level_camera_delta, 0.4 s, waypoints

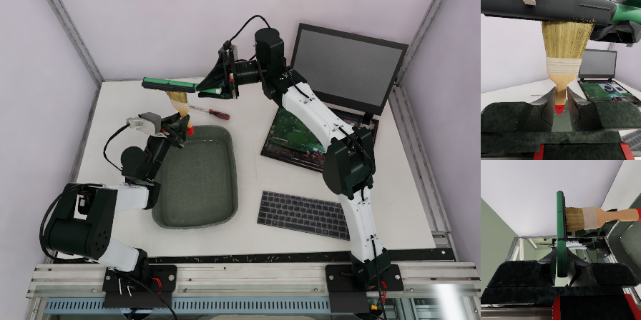R -114 600 562, -99 5 -12, 5 100 -4, 18. L -187 720 574, 41 -28 87, 89 -11 -45, 24. Camera 958, -3 86 51, 100 3 0

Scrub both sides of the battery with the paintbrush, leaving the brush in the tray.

R500500500499501500482 L431504514499482501476
